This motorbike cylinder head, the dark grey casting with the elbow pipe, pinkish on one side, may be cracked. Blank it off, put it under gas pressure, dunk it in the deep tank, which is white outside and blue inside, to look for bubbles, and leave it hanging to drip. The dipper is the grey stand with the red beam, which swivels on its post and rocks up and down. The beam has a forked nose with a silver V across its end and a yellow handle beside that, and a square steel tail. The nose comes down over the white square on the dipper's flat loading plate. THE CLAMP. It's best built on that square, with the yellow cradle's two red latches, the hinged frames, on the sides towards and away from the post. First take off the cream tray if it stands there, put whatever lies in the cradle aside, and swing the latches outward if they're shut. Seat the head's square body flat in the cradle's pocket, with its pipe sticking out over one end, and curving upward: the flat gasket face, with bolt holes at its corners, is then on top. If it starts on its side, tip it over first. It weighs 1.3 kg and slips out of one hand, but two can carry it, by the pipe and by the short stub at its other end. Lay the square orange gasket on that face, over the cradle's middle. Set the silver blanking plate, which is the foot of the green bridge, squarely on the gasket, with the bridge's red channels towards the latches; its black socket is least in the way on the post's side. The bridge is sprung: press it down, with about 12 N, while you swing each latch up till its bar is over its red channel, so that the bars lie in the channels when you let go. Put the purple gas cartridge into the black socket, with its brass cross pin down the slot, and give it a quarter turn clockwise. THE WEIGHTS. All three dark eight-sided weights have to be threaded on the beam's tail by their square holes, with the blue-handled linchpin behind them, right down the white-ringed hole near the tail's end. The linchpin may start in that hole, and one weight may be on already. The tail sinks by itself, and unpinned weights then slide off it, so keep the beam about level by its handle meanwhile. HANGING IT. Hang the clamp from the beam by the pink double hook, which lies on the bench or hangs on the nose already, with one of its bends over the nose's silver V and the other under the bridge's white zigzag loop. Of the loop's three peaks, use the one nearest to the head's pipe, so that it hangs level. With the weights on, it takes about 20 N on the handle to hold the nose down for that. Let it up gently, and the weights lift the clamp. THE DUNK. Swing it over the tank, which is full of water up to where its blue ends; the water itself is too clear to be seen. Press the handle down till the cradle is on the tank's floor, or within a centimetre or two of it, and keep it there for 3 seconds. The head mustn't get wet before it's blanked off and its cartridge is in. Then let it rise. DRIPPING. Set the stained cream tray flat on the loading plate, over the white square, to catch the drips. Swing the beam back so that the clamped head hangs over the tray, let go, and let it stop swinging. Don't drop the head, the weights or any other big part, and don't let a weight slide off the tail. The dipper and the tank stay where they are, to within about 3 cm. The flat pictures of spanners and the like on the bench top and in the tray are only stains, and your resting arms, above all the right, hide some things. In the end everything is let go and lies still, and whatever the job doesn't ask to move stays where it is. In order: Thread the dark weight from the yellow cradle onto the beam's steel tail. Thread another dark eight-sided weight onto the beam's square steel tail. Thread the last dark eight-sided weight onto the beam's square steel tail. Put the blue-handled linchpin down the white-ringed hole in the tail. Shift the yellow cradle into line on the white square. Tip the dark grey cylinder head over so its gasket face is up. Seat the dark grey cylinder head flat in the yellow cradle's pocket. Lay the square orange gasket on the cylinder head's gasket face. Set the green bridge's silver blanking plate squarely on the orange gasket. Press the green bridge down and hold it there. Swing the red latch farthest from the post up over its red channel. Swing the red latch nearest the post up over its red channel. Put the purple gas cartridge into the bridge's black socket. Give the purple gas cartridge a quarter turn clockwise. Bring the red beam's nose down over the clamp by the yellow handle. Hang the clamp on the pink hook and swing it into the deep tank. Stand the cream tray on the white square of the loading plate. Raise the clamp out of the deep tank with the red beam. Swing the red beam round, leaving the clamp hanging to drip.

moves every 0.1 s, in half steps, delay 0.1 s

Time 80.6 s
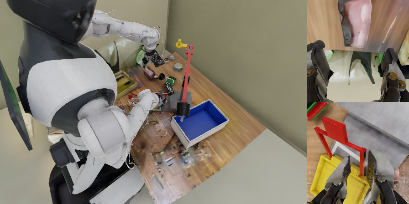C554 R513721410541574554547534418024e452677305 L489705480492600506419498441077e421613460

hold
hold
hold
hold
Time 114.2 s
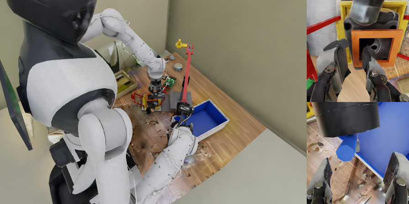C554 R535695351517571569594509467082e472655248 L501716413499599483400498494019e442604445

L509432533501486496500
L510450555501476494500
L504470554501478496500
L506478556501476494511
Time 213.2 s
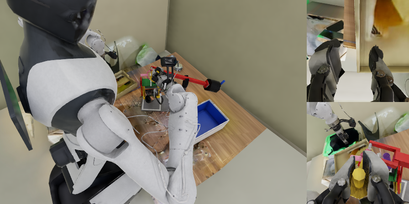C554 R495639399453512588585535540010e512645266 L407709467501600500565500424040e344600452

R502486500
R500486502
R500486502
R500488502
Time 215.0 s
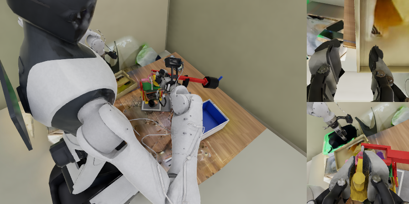C554 R500638392457519588586539534010e512637259 L407709467501600500565500424040e344600452

R527506462485504496500
R529506464487504494500
R531506463487504494500
R533506465487504492500
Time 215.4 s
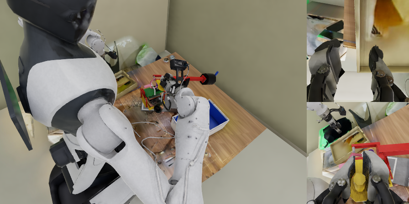C554 R508639384462529588588539526010e512628253 L407709467501600500565500424040e344600452

R534508467485504492500
R536508469487504492500
R538508468487506492500
R540508470487506492500
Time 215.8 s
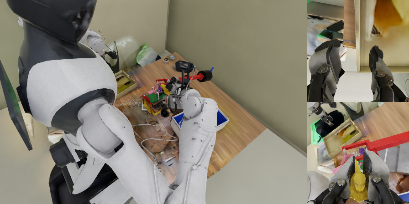C554 R513639380466536587591537521011e511623250 L407709467501600500565500424040e344600452

R500500500500500500500
R500500500500500500500
R486502504
R488502504
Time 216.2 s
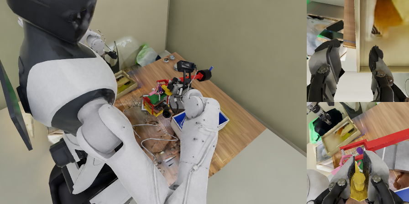C554 R515640379467538586591536519011e511622250 L407709467501600500565500424040e344600452

R490502501
R494502499
R494502499
R494502499
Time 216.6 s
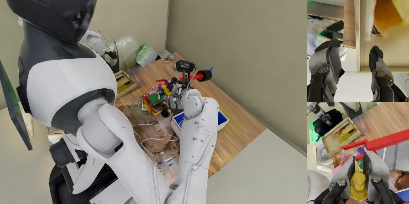C554 R514639379467538586591537519011e511622250 L407709467501600500565500424040e344600452

R494502499
R494502499
R494502499
R494502499
R494502499
R494502499
R495502497
R497504496
R503504493496500499500
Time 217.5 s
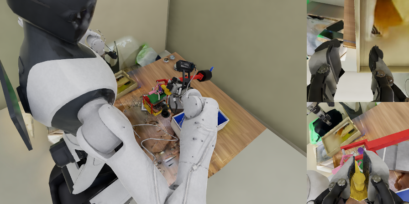C554 R514639379467537587591537519011e511622250 L407709467501600500565500424040e344600452

R509504491495500497500
R516506486493500495500
R522506483493502495500
R530506482491504493514
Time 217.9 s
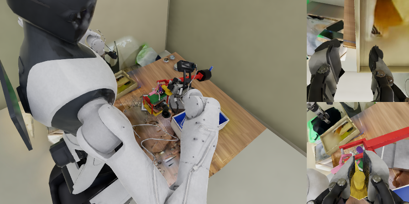C554 R516640378468540586592535518011e511621249 L407709467501600500565500424040e344600452

R534508481489504492500
R542508482491506491496
R546508483491506491491
R552510482490508489494
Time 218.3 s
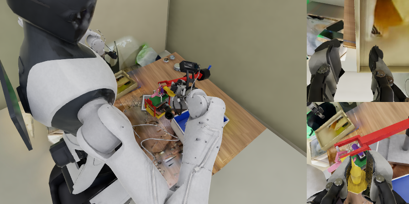C554 R520640375470545584593532516018e511619249 L407709467501600500565500424040e344600452

R556510484490510489500
R554512484491510491500
R557512486491510491500
R557512488490510489500
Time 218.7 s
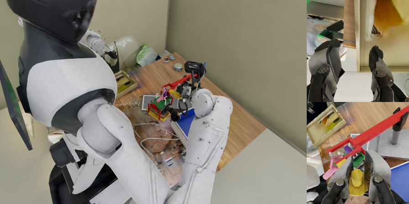C554 R529641372476551582596526511016e512619249 L407709467501600500565500424040e344600452

R555510490490510489500
R553508490492510489500
R551508491492510489500
R551508489493508491500
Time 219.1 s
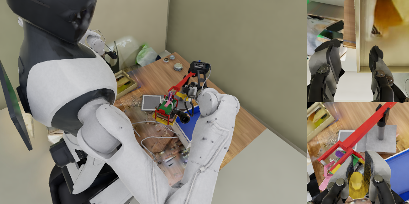C554 R537641371484557581598519506015e513620251 L407709467501600500565500424040e344600452

R551506489493508491500
R553506490494510489500
R553506492494510489500
R552506495495510491500
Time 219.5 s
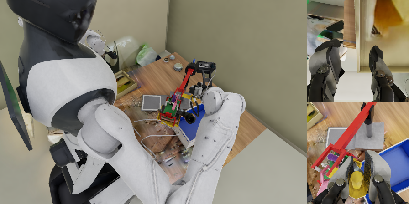C554 R545641370491560580599512502015e514622253 L407709467501600500565500424040e344600452

R550506495495510491500
R550506497496508488500
R550506499496508488500
R549506501497510490500
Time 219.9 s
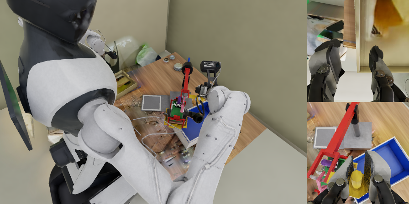C554 R552641371498561579600505499015e516624255 L407709467501600500565500424040e344600452

R547506501497510490500
R547506503497508490500
R547506505497508490500e509520523
R545506506499510490500
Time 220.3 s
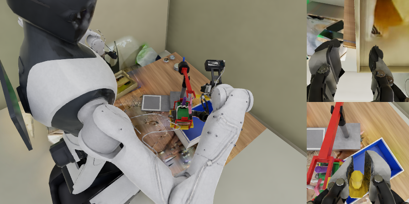C554 R560641372506562578600497495015e517626258 L407709467501600500565500424040e344600452

R544506508499510490500
R544506510501508490500
R544506510501508490500
R544506512501508490500
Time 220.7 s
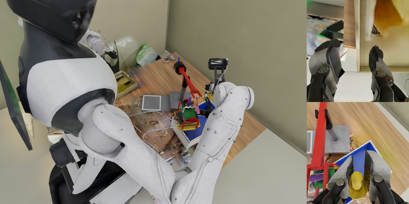C554 R568641375515560579599488491015e519629263 L407709467501600500565500424040e344600452

R542506512501510490500
R538506513501510492500
R534506511501508494500
R527506508499506496500
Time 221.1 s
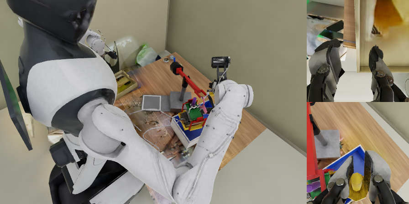C554 R573641379521558579598482487015e520631266 L407709467501600500565500424040e344600452

R523506505499506496500
R523506503499506496500
R523506503499506496500
R518508499
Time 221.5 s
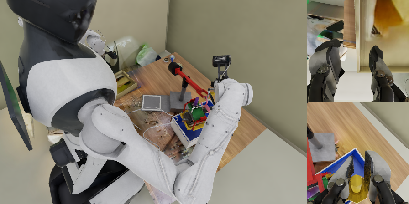C554 R576641381524556579597479485015e521632268 L407709467501600500565500424040e344600452

R516508500500504498500
R518508501500506498500
R518508501500506498495
R514508500500504498495
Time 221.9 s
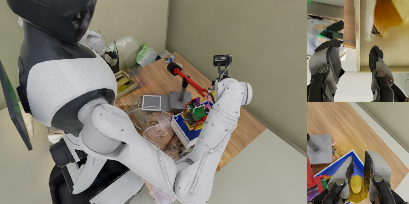C554 R578641382527555579596477484014e521632269 L407709467501600500565500424040e344600452

R512508496
R511508494
R511508492
R511508492
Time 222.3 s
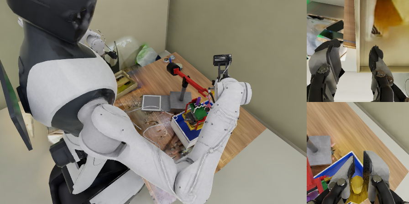C554 R578641383527554580596477484012e521633269 L407709467501600500565500424040e345600453

R509506493
R509506493
R509506493
R509506493
R507512493498504502504 L500528498
R507518491 L500556498498498500500
R506532487507504503500 L493568493
R506540485511506505500 L491566495
R505552479513508508500 L493558495
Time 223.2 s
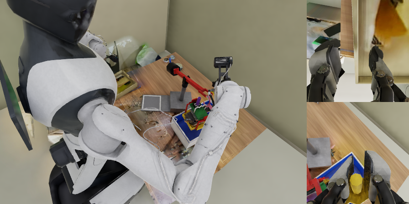C554 R579644382528550582596479480015e519634267 L408720467502600500566499425040e351602457

R505554479516506510500 L492552497
R505566477516508510500 L494530499498500502460
R505574477516508512500 L494510499498500502460
R503580477514508514500 L498502500500500500473
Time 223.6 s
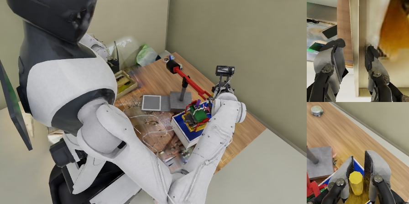C554 R581648380530536588595487473015e515636261 L407727466501600499566499425009e356603460

R501582478514508514500 L498500498500500500493
R499582482514508514500 L500500498500500500493
R500580484512506514500 L500500500500500500493
R500580488514506514500
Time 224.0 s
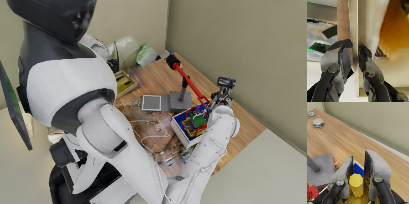C554 R582655378532525591595497468015e511639259 L407727466501600499566499425009e356603460

R499576490514506514500e475540508
R497562492506504511500
R495558495503504510500
R495552497505502509500
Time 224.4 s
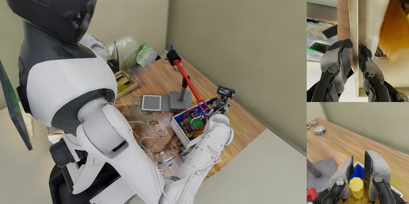C554 R583663377534517592593506465015e507645260 L407727466501600499566499425009e356603460

R495548497505502509500
R495542497503502508500
R493540497503502506500
R494538499503502506500
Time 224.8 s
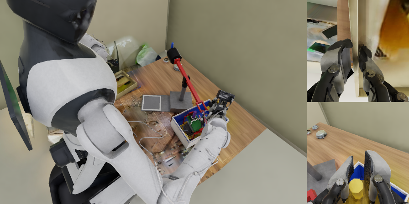C554 R583667377535512593592511463015e506648261 L407727466501600499566499425009e356603460

R494538499501502508500
R494536499501500506500
R494534499501500506494
R494532499499500506494
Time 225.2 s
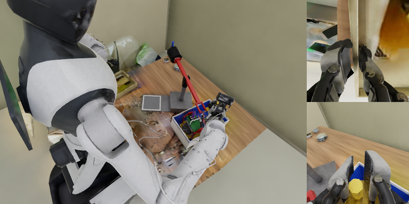C554 R584669377536508593592514463015e505650262 L407727466501600499566499425009e356603460

R492528499499500504495
R492524499497500505495
R492522499496500503495
R494520499496498503505
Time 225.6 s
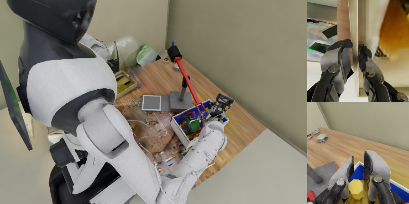C554 R584671377537508593591516462014e505650263 L407727466501600499566499425009e356603460

R494520499
R494520499
R494518499
R494518499
